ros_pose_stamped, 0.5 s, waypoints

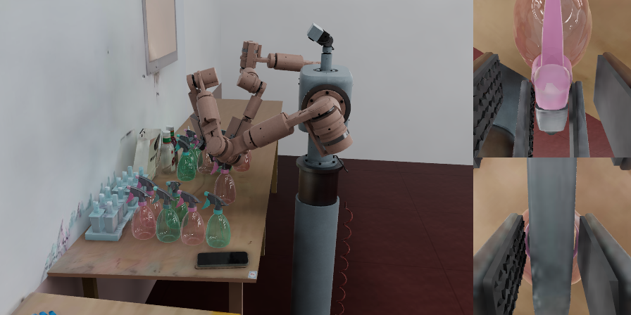R 363 87 211, 38 32 -87, 64 -77 0, 25. L 394 116 239, -23 -20 -95, 65 -76 0, 44. Camera 87 1769 861, 13 -93 -34, -99 -14 0
right_pose: {position: {x: 0.3630, y: 0.0870, z: 0.2114}, orientation: {x: -0.907, y: -0.331, z: -0.243, w: 0.090}}
right_gripper: {position: 0.0248}
left_pose: {position: {x: 0.3942, y: 0.1156, z: 0.2395}, orientation: {x: 0.926, y: 0.344, z: -0.145, w: 0.052}}
left_gripper: {position: 0.0438}

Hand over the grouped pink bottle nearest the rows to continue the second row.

right_pose: {position: {x: 0.3612, y: 0.0875, z: 0.2112}, orientation: {x: -0.906, y: -0.333, z: -0.244, w: 0.090}}
right_gripper: {position: 0.0000}
left_pose: {position: {x: 0.3945, y: 0.1152, z: 0.2397}, orientation: {x: 0.926, y: 0.344, z: -0.145, w: 0.053}}
left_gripper: {position: 0.0030}
